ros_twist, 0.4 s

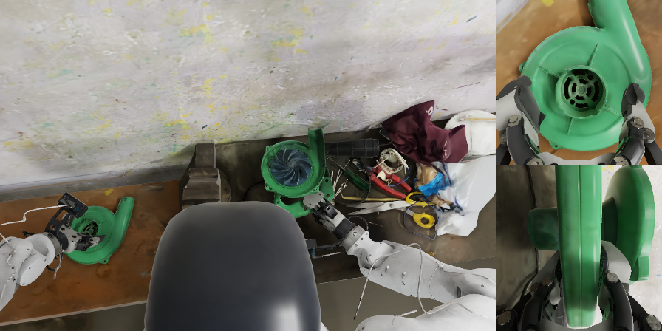R 404 -208 108, 74 67 -5, 6 1 100, 32. L 373 420 62, 49 -31 -81, -57 -82 -3, 93. Camera 56 -31 1208, 39 -2 -92, -6 -100 -1

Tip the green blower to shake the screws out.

right_twist: {linear: {x: 0.000, y: 0.000, z: 0.000}, angular: {x: 0.00, y: 0.00, z: 0.00}}
right_gripper: {position: 0.000}
left_twist: {linear: {x: -0.033, y: 0.016, z: 0.142}, angular: {x: 0.00, y: 0.00, z: 0.00}}
left_gripper: {position: 0.093}
